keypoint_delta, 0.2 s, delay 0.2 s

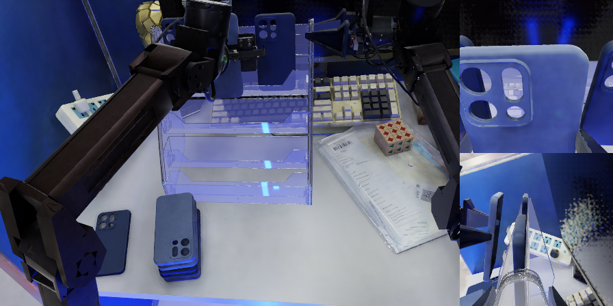R 94 465 693, -99 -4 15, 13 30 95, 41. L -76 452 649, 7 47 88, 100 -1 -7, 71. Camera 766, -9 74 66, 99 12 0

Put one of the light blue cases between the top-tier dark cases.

R500500500502505515498496485 L504503509493450518519448520
